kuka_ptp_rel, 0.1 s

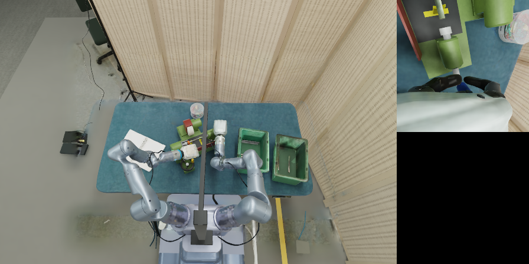R joints 74 -104 23 -73 -13 79 -56, 557 -83 164, 33 6 -94, 92 21 34, 3, tips 2 107 97, -19 117 128, -26 79 87, -42 75 79, -59 69 78. L joints -71 -65 5 -104 77 36 25, 359 76 139, 4 4 -100, 22 -98 -3, 38, tips 3 88 122, 21 124 145, 30 69 105, 44 68 91, 58 62 77. Camera -152 -7 1407, 48 3 -88, 3 -100 -2

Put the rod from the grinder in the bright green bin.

R: PTP_REL {A1 0.60, A2 -0.43, A3 -0.34, A4 -0.76, A5 -0.59, A6 0.20, A7 -0.08}
R: GRIP(9.0)
L: PTP_REL {A1 1.71, A2 0.72, A3 0.01, A4 -1.63, A5 -2.14, A6 1.16, A7 0.27}
L: GRIP(47.4)
